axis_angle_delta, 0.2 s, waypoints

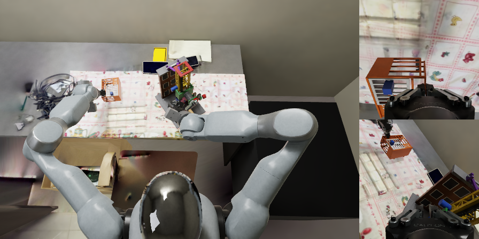R 542 19 257, 73 30 -62, 66 -54 51, 13. L 716 425 85, 53 5 -84, -10 100 0, 3. Camera -1 -19 1221, 43 -1 -90, -2 -100 0

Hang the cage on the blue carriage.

right position: 0.8 1.0 0.3; rotation: -0.31 -0.32 0.89 7.2; gripper: 1.3
left position: -1.2 -2.3 1.6; rotation: 0.71 -0.14 -0.69 6.9; gripper: 0.0
